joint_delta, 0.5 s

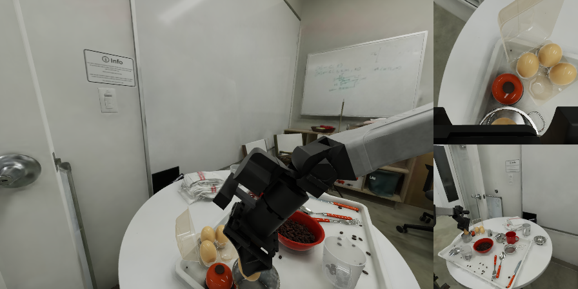R joints 28 154 129 -33 4 6, 526 276 105, 49 19 -85, 36 -93 0, 41. Camera 408 533 426, 62 -75 -24, -77 -64 1

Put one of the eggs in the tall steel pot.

R500548494522501499494
